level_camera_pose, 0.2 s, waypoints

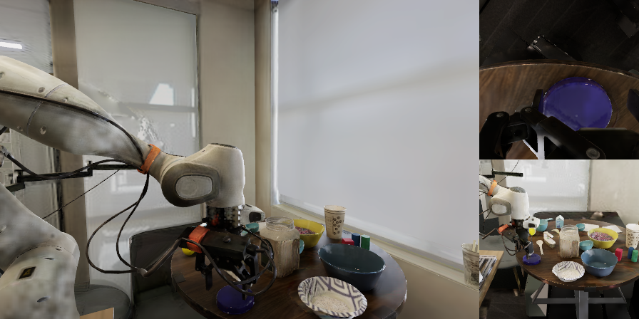R -30 345 519, 1 100 2, -93 0 37, 88. Camera 390, 0 6 100, 100 0 0
R492586380501600502407500537088

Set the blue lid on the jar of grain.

R493594380500600501407500537088
